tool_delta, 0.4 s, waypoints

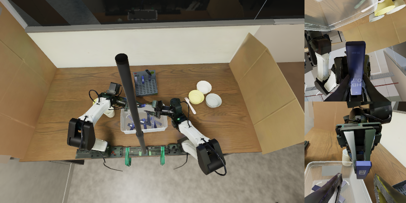R -35 778 384, -97 11 23, 20 -25 95, 43. L -76 786 402, 95 30 -8, 17 -30 94, 17. Camera 1007, 0 88 48, 100 0 0

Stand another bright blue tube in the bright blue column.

R512505514500501497501 L500500500501499500496
